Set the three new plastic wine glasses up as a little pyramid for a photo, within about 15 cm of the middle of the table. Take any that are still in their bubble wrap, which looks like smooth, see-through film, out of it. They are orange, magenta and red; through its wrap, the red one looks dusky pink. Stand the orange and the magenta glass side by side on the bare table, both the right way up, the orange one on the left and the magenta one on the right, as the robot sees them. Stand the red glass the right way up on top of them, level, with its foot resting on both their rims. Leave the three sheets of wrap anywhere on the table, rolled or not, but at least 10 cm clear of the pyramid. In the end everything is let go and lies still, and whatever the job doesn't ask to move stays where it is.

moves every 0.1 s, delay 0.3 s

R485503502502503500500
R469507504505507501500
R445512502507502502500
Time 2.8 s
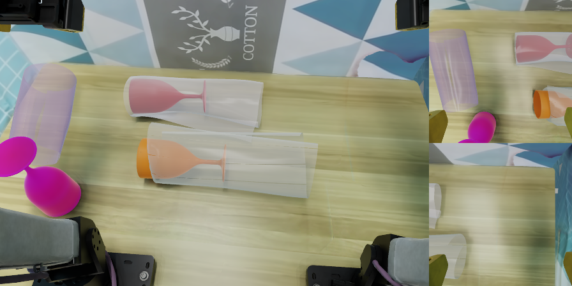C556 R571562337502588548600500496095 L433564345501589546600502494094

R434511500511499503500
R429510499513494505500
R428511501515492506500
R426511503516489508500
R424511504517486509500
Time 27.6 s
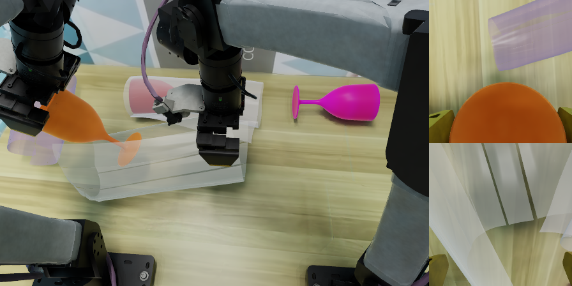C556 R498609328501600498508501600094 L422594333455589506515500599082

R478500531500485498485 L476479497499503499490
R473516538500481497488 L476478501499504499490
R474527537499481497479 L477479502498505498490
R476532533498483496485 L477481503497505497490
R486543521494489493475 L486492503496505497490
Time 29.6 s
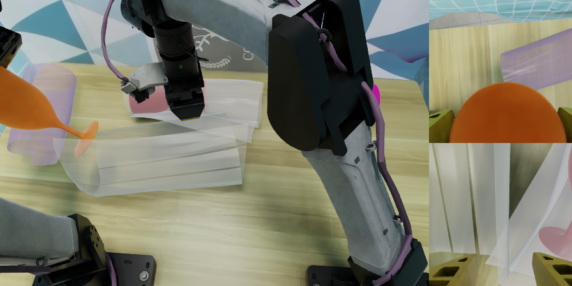C556 R481612347502600498482502598044 L406581331457590506516501599082

R499498499
R499498499
R499498500
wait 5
R500509500
R500518499
R500525499
R499523501
R496517504503500503500
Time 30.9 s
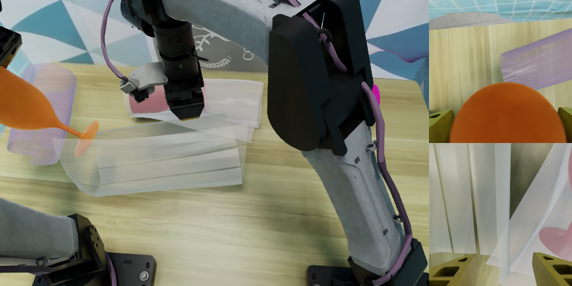C556 R481614347502600497482503598044 L406581331457590506516501599082

R495509505504500503500
R496507504503500503500
R497505504503500503500
R499507503502500502500
R499508501
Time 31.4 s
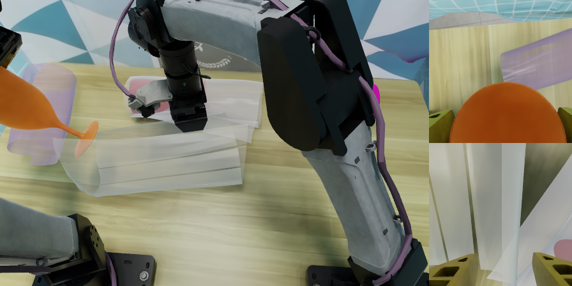C556 R482622347503600496482504598044 L406581331457590506516501599082

R498507501
R498508501
R498505502502500502460
R499503502502500502460
R499501501502500501477
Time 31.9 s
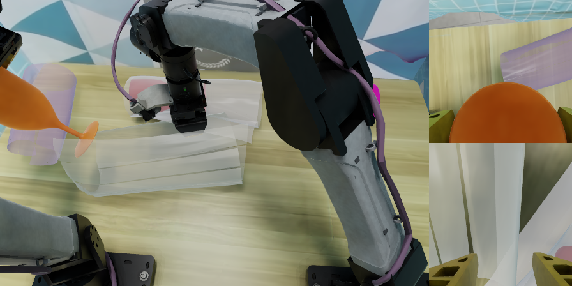C556 R482625347503600496482504598034 L406581331457590506516501599082

hold
hold
hold
hold
R500498501
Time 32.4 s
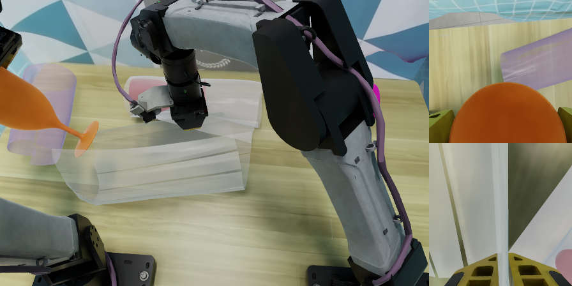C556 R481626347502600497482504598004 L406581331457590506516501599082

R500496501
R500496501
R500496501
R501498501
hold
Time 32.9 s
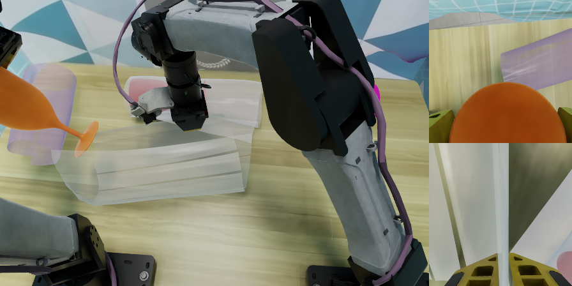C556 R481627347502600498482503598004 L406581331456590506516501599082

hold
hold
R516499496
R532497492500501500497
R546494490
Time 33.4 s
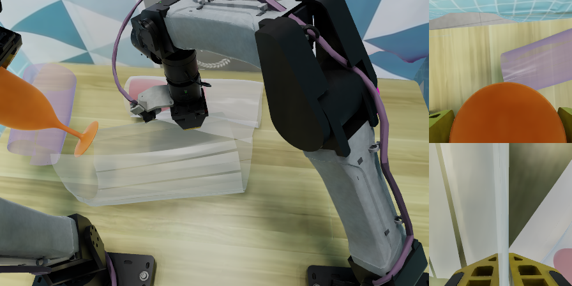C556 R482626347501600498482502598004 L406581331456590506516501599082

R551490496502502502497
R557493500502503502497
R562498500502503502497
R567501500501502501497 L510497496504515500490
R569502500501502501497 L520493492508530500490
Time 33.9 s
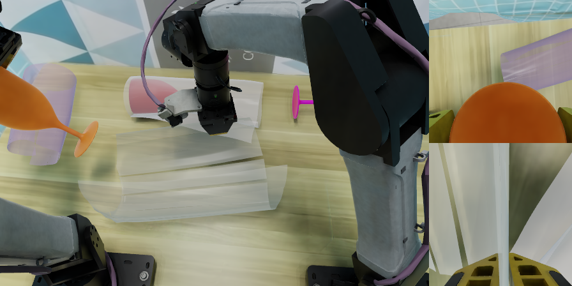C556 R503623342502600497488503599004 L406581331456590506516501599082

R568501501501501501497 L532489491514542499490
R568501500501500501497 L539485497518549499490
R569502499501499501497 L543489508519553499490
R570502497500499501497 L545492516518555499490
R570502497500499500497 L548493521519557500490
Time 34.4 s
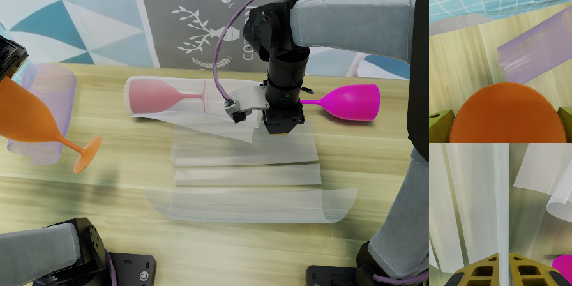C556 R530623341501600498498502600004 L412579324460587529544491589082

R569502497500498500497 L551490522521558501490
R568503496499498500497 L553489520523558501490
R568504495499497500497 L554487518524559502490
R558505495499496501497 L554487514525559502490
R549507496499494501497 L555486511526559503490
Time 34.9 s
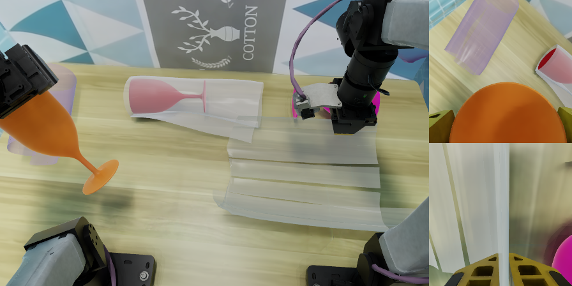C556 R561623339500600499508501600004 L427578324488578562586477545082

R540509498498493501497 L555487507528559503490
R536511500498493501497 L555489502528558503490
R523510503498493501497 L552492497528557502490
R512507504498494501497 L550495494528555501490
R503505505499495501497 L545500492527553500490
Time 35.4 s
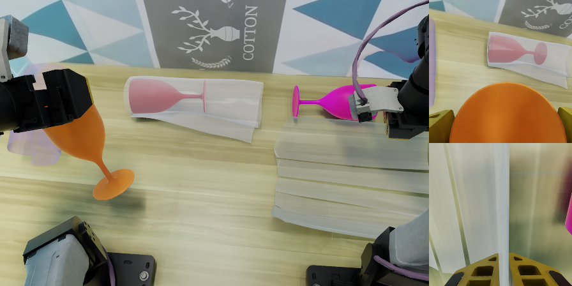C556 R582623336501600500509500600004 L442579325529563572596477482082

R501505505498496501497 L542502490527551499490
R500505504498497501497 L539505490527548498490
R500505504498498502497 L536508490527545497490
R500505503498498502497 L535514489522540495490
R499503501 L532516490518534493490
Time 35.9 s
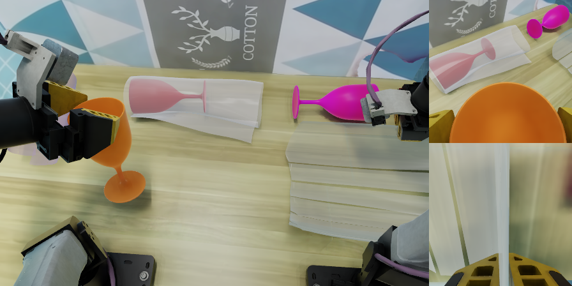C556 R586624336501600500507500600004 L454585323566552554567491426082

R498501500 L525514492512522491490
R498500499 L519511494508512490490
R498500499 L512501499506505490490
R498500499 L509493502505502491490
R498500499 L507490504504501491490
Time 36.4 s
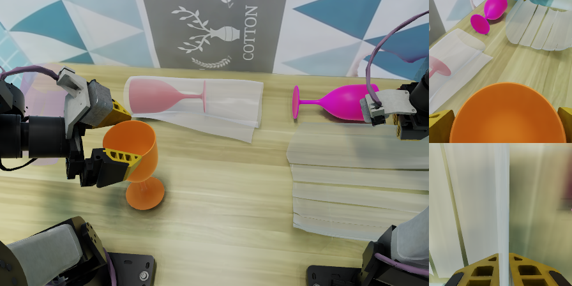C556 R586625337500600499505501600004 L464598318584547527531499405082

R499500499 L507490503503500492490
L507490503502500491490
L507490503501500491490
L506490503501499492490
L505491502500499493490
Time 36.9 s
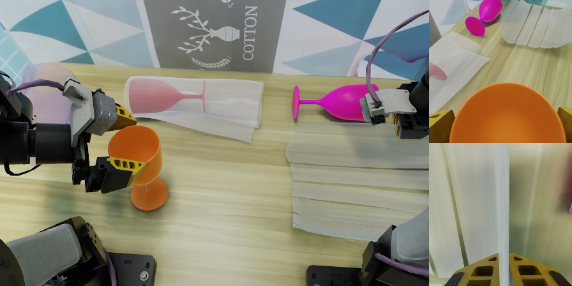C556 R586625337499600499504501600004 L465598318586544527529502404082

L503493501500499495490
L502495500500499497490
L501497499
hold
hold
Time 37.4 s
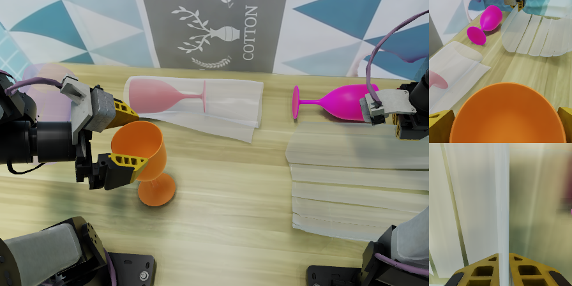C556 R586625337499600498504502600004 L466596319588539528530502404082

hold
hold
hold
hold
R500500496509500499497 L500504500
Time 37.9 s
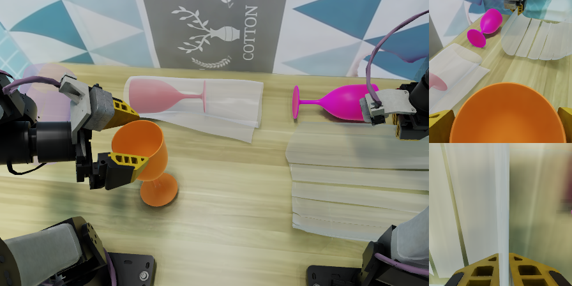C556 R586625337499600498504502600004 L466596318588538528530501405082

R499499493518500498497 L500506500
R498499490526500497497 L500508501
R502493496532500496497 L499509502
R504493505530499495497 L499508502
R504494510526498496497 L499508502
R504495513519498496497 L499506503
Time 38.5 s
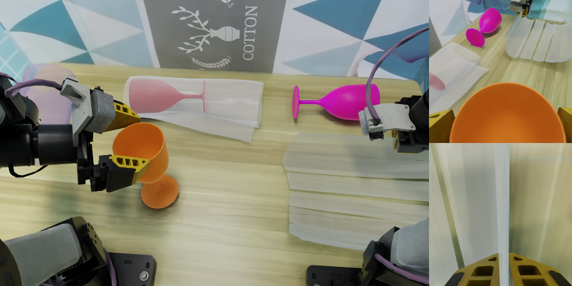C556 R584627330499599513506487599004 L466597318588538528530501405082

R504495513513498497497 L498504503
R504495512509499497497 L498503503
R503496508507499498497 L499503502
R503497506506499498497 L499503502
R502497504505499498497 L499503502
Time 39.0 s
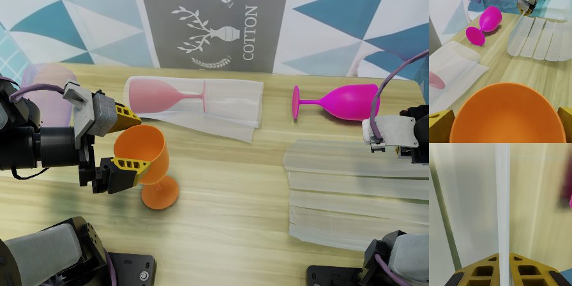C556 R584626331501595531505469595004 L466598318588538528530501405082

R502497503504500498497 L499503501
R501497503503500499497 L500502500
R501498502
hold
hold
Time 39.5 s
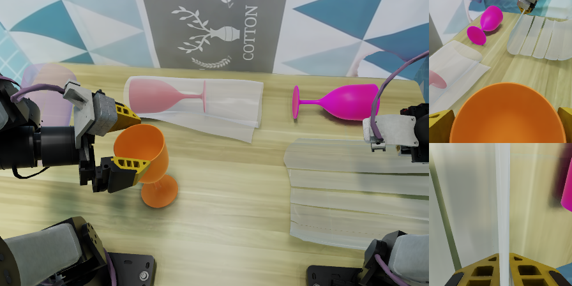C556 R585625332502594535504465594004 L466599319588538528530502405082

hold
hold
R500501499499500500523 L500501499499500500514
R500501499499500500523 L500501499499500500513
R500501499499500500516 L500501499499500500511
hold
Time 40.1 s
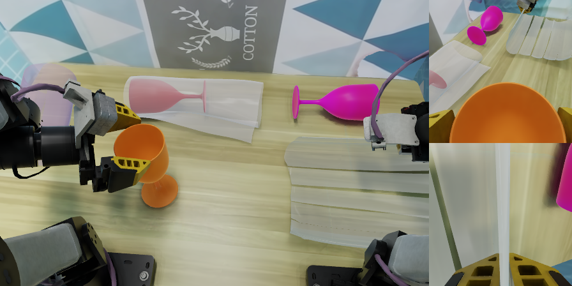C556 R585625333502593536504464593017 L466599318588538528530501405088

hold
hold
R500490496504501497500 L497492499504497502500
R500481493509502494500 L495485497507494504500
R498471487513507496500 L491475496505490504500
R496467484514512499500 L487469497500486503500
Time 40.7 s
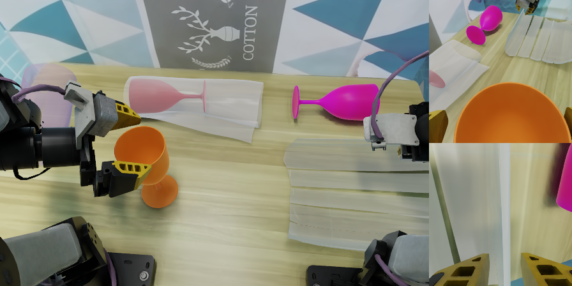C556 R585625332502593536504464593025 L466599318588538528530501405094

R495472487508522511500 L481469507487483497500
R493479490503529521500 L477471515476480492500
R494486497499536530500 L475478523468478487500
R496483503499540533500 L472484528463475484500
R496484507497543534506 L473492531461474483495
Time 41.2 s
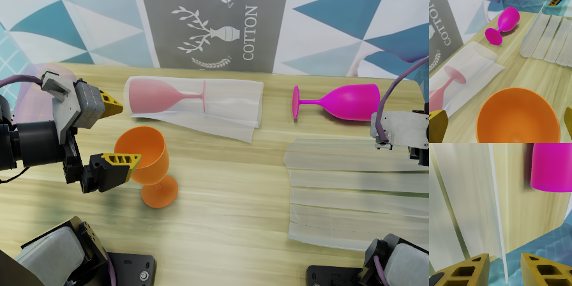C556 R583614327509587548519451585025 L461589320580541543546503411094

R495486508496544535506 L473496534461473483495
R494489509494545534512 L475500536461473484491
R493490509493545534509 L475502538461473484494
R493491510491546533513 L477506540462473484492
R493491512491546532508 L478508541462473484494
